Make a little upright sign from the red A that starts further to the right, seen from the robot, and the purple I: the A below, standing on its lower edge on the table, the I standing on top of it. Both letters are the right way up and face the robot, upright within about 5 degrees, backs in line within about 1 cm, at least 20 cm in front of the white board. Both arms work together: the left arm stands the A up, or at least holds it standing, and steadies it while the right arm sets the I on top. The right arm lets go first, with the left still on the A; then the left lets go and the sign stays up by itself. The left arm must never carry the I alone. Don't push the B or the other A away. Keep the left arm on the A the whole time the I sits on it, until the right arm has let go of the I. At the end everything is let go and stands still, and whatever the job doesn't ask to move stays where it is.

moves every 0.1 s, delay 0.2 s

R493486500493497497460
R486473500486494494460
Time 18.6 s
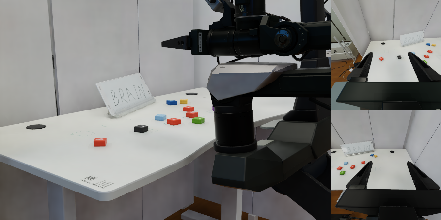C512 R611512599424509564565501576098 L507512469423507563564505577098

R476465503483493491471
R471469505482493488490
R465475509482494487500
R459478510482493487500
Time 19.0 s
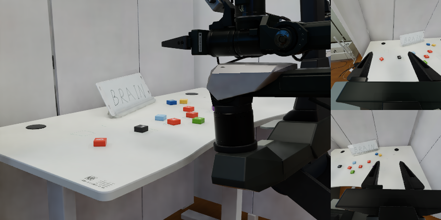C512 R606502599421523557560510579056 L507512469423507563564505577098

R458486510483495487500
R458492507486495487500
R462496504488494489500
R462500505489496490500
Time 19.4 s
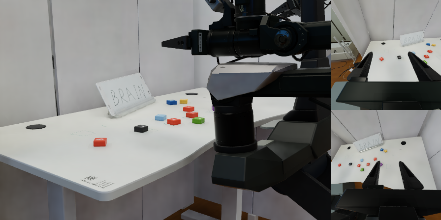C512 R592492602422545544556519580055 L507512469423507563564505577098

R461503505489498489500
R458504503490496488500
R472505502494497492500
R472508501494498493500
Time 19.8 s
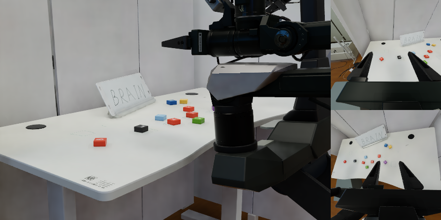C512 R579491603427560533555524580055 L507512469423507563564505577098

R468510498492498492500
R460511498491497490500
R473512498494498492500
R473514497495498492500
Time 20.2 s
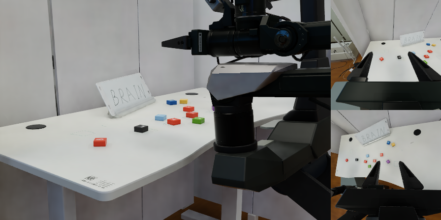C512 R567492604432568526556526579055 L507512469423507563564505577098

R469516494493498491500
R462518494492498490500
R474517496495498492500
R476519494496498493500
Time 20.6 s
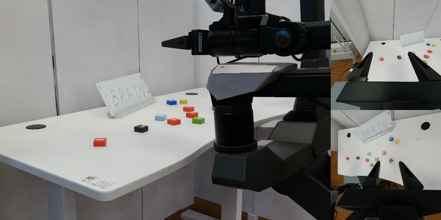C512 R557495603438577519557527578055 L507512469423507563564505577098

R473521491495498492500
R467524489494498491500
R477521493496498492500
R479523492496498492500
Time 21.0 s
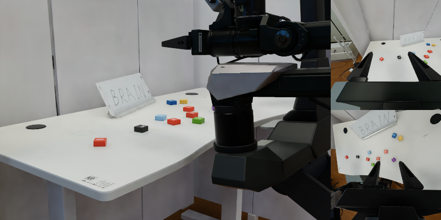C512 R547501601445583513558527577055 L507512469423507563564505577098

R477525488495499491500
R472528486495498491500
R481524490497498493500
R483526489497499493500
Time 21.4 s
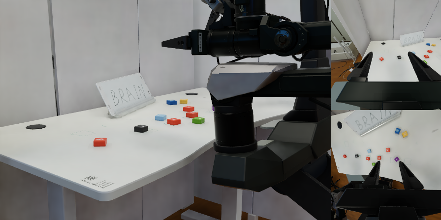C512 R538508598453588508560525576055 L507512469423507563564505577098

R482527486496499492500
R478531483496498491500
R485526488497499492500
R487528487497499493500
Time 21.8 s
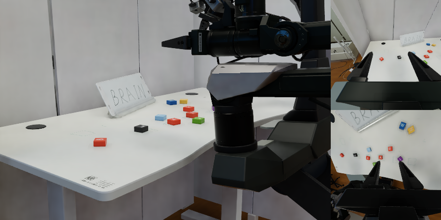C512 R531516594461592504561523576055 L507512469423507563564505577098

R486531484497499492500
R484534481497498491500
R489527486498498493500
R492529486498499493500
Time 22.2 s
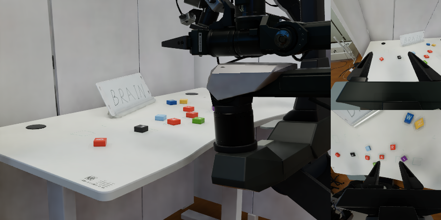C512 R526525590469595501562520576055 L507512469423507563564505577098

R492531483498499492500
R490535479498498491500
R494529485498499493500
R496530486498499493500
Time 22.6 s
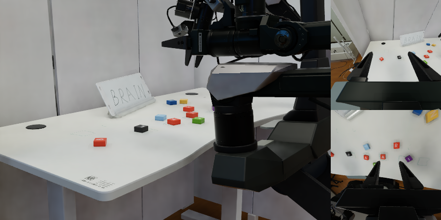C512 R522535585477597498563516576055 L507512469423507563564505577098

R496532483499499492500
R495536479499499492500
R498530484499499493500
R501530486499499493500
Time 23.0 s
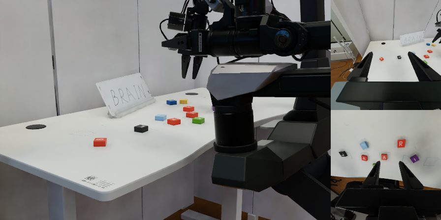C512 R520545580485599496564512576055 L507512469423507563564505577098

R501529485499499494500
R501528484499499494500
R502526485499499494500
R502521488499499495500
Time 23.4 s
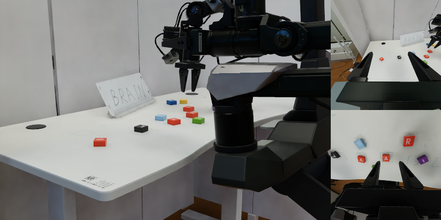C512 R520555575493600495564508576055 L507512469423507563564505577098

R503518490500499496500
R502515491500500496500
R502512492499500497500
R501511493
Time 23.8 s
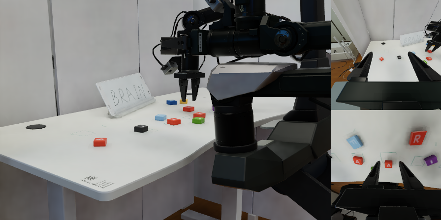C512 R520562571499600495564505577055 L507512469423507563564505577098

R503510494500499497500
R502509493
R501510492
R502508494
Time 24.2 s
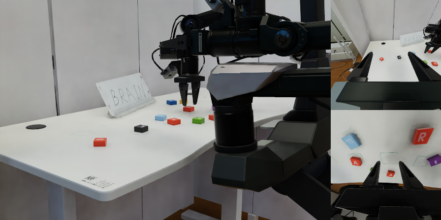C512 R520564570501600495564503577055 L507512469423507563564505577098

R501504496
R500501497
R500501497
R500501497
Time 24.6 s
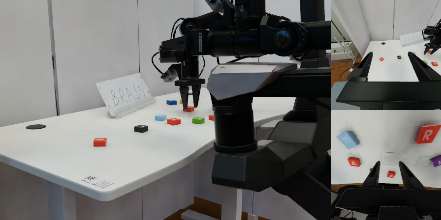C512 R521567569503600495564502577055 L507512469423507563564505577098

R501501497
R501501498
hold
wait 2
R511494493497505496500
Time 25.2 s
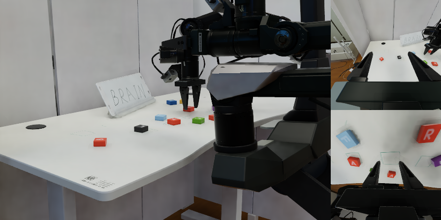C512 R521567568503600495564502577055 L507512469423507563564505577098

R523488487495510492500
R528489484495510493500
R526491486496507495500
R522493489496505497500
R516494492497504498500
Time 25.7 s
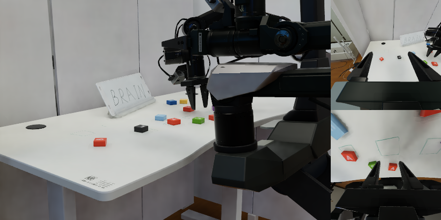C512 R530566563511599488573500568055 L507512469423507563564505577098

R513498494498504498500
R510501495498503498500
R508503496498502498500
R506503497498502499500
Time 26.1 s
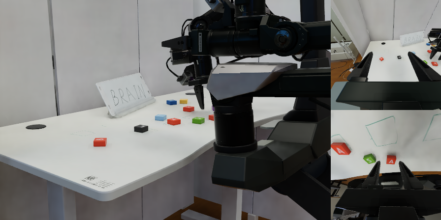C512 R536565560514598484577500564055 L507512469423507563564505577098

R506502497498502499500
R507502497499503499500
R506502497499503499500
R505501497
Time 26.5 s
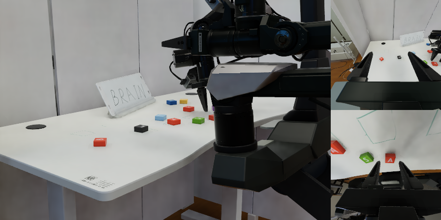C512 R538567559515597481579499561055 L507512469423507563564505577098

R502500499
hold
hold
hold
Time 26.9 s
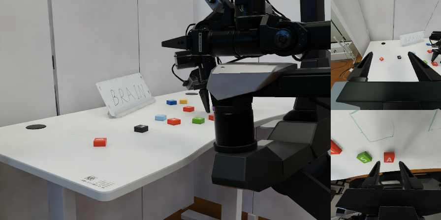C512 R540567558516597480580499559055 L507512469423507563564505577098

R499507499
R499516499
R501518499
R503517500
R502510500500501499460 L500499509494505499460
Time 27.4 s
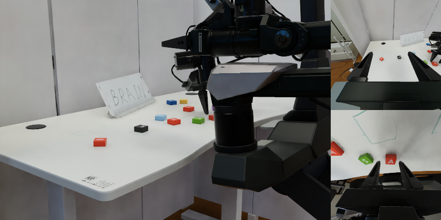C512 R539569558514597480580501559055 L507512469423507563564505577098

R501505501500501499460 L500499518488510498460
R500494500506499504461 L498501523485512496460
R499486500513497509472 L497502524485513495474
R498482496516496512472 L496504525485513495487
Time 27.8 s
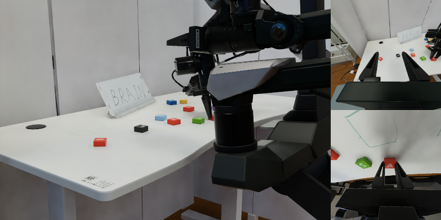C512 R539572557514597481581500559029 L507512473429513570571513570059

R496479492514496513472 L497505527486515495500
R494481491514496514490 L494508525486513495500
R493483490515496513490 L495510527487515495500
R493486488515496513490 L497512529488517495500
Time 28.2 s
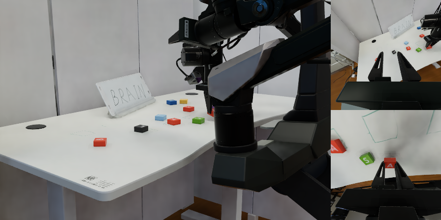C512 R538567556499600503578499562029 L507512483444528578583522552040

R492489486514496513490 L495515528488515495500
R493492484514496513490 L495518528488516494500
R492494484514496513490 L497520529489518494500
R492497483513496513490 L495523529490517494500
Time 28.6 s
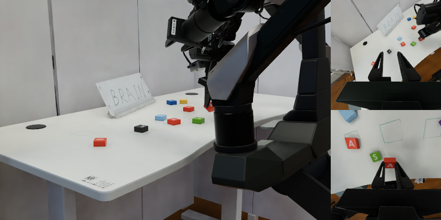C512 R534562552480595524575499566029 L506515493463542583593526528040

R491500483513496513490 L496525528491517493500
R492504483514496512490 L498529528492517492500
R492506483514497512490 L498532527493518493500
R493509484514497512490 L500536526494518492500
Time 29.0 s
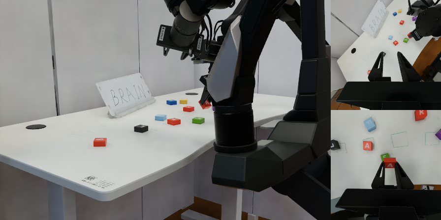C512 R530559546462584538572501569029 L506520503484551585597524504040

R493510484514496512490 L501538524495517491500
R497510490509497506490 L501528515496511494500
R498511491508498506490 L502529513496510494500
R495509491511498510490 L505531516499514494500
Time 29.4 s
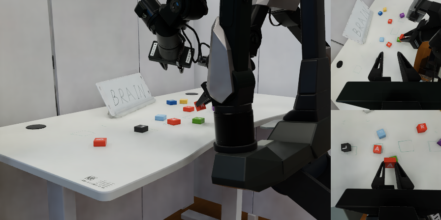C512 R526559540445566551569502572029 L506530513509555583596518478040

R497509491508498508490 L504529513498511494500
R499514492508497506490 L506534510498510493500
R496512494510497509490 L509535511500512493500
R498512495509498508490 L508535509499511493500
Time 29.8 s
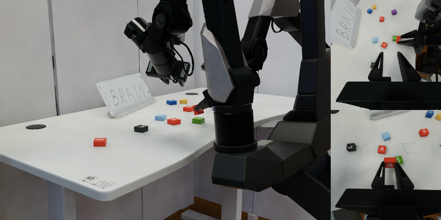C512 R524561536436551557567501575029 L507541518526555579592511462040

R501514494508498507490 L510536506500510492500
R500513495508498508490 L510533505501509493500
R500513497507499508490 L510532503500508493500
R502513499506499505490 L508526503500506494500
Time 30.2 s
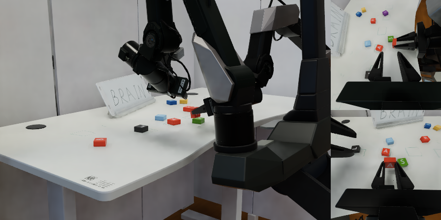C512 R522563533428535560564501577029 L511551522542550576585507449040

R502513499503499502490 L507521502500505496500
R502512500 L507517501500504497500
R501509500 L506513500501503497500
R501507500 L505511500501503497500
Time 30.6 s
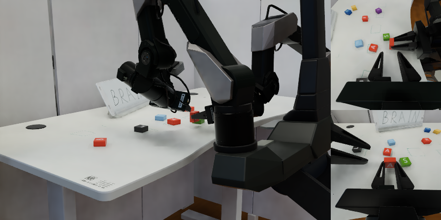C512 R522566532425527561563501578029 L513560523551546573581502442040

R500506500 L504510500500502498500
R500506500 L503509501501502498500
R500505500 L504508500501503498500
R500505500 L504509500
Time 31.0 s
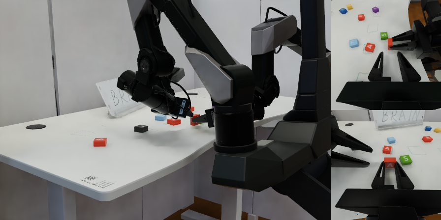C512 R522568532425527561563500578029 L515563523554544572579501439040

R500504500 L502506500
R500503500 L502503500
hold
hold
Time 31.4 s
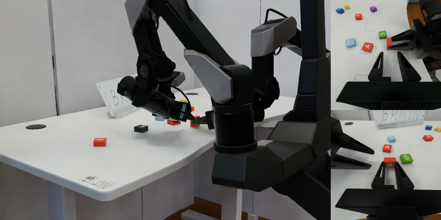C512 R522570532425527561563500578029 L516566523556543571578501438040

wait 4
R500501500
R499503500
R500503500501500500520
R500502500501500500520
R501502501500500500516
